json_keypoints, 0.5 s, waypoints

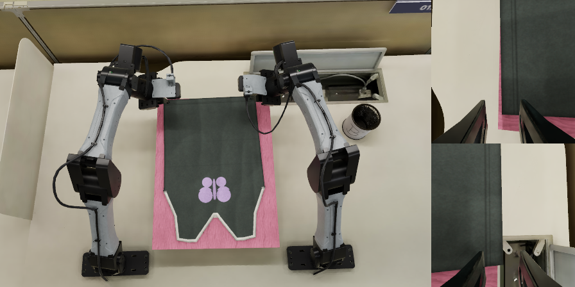R 490 -123 152, 21 50 -84, 97 2 26, 31. L 486 148 157, 20 -49 -85, -98 -2 -21, 31. Camera 9 8 1126, 31 -1 -95, -3 -100 0
{"right": {"points": [464.1, -183.4, 252.7, 465.2, -124.0, 145.4, 514.3, -122.9, 158.6]}, "left": {"points": [462.1, 207.4, 258.3, 460.7, 147.8, 151.1, 510.4, 149.0, 161.9]}}

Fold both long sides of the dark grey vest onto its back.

{"right": {"points": [469.2, -168.3, 239.8, 471.6, -109.1, 132.6, 519.5, -108.1, 145.6]}, "left": {"points": [468.8, 190.8, 244.2, 468.8, 132.3, 136.5, 517.8, 133.9, 147.3]}}
